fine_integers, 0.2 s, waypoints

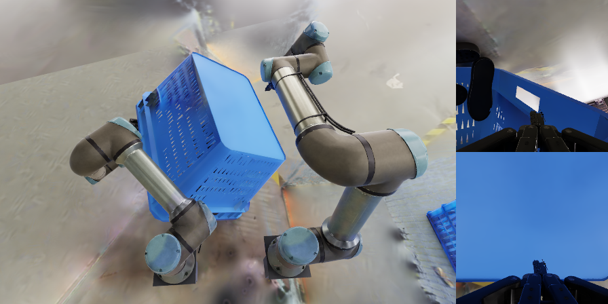R 630 -199 680, 15 39 -91, 94 24 25, 1. L 776 442 302, 73 -55 -41, 67 68 28, 1. Camera -154 12 1458, 52 -2 -85, -5 -100 -1
62962,-19906,68030,-17600,-23822,-6172,54,77615,44152,30202,9254,17706,-2143,115

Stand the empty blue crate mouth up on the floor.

62960,-19898,68041,-17587,-23833,-6186,0,77513,45685,27973,9238,17690,-2114,195
